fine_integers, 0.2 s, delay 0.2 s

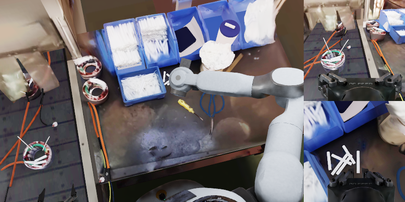R 528 -273 24, 26 -22 -94, -66 -75 -1, 21. L 304 348 167, 78 -21 -59, -27 -96 -2, 102. Camera 111 64 1253, 31 -14 -94, -42 -91 0
52788,-27261,2416,27919,-10536,5000,2068,30415,34831,16732,26798,-3775,13728,10180

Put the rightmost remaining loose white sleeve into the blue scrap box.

53041,-27561,1371,27922,-10560,5000,0,30414,34831,16732,26798,-3775,13728,10180
